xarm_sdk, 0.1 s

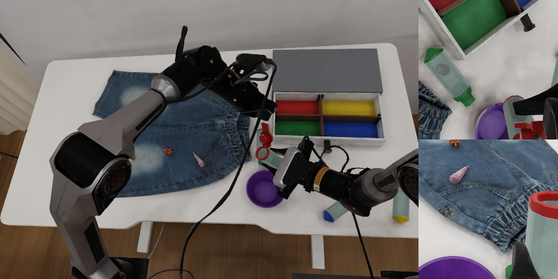R 283 -36 120, 52 73 -45, 86 -45 26, 35. L 354 -19 222, -2 -54 -84, -52 -71 47, 0. Camera 1 1 856, 41 15 -90, 5 -99 -14
right.set_servo_cartesian([283.4, -36.1, 119.9, 150.3, -58.8, 88.4])
right.set_gripper_position(297)
left.set_servo_cartesian([353.6, -19.0, 221.9, 151.0, -15.5, -27.8])
left.set_gripper_position(0)

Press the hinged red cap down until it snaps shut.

right.set_servo_cartesian([282.0, -37.0, 119.5, 150.9, -58.4, 88.1])
right.set_gripper_position(0)
left.set_servo_cartesian([356.6, -19.9, 221.9, 151.2, -16.2, -27.5])
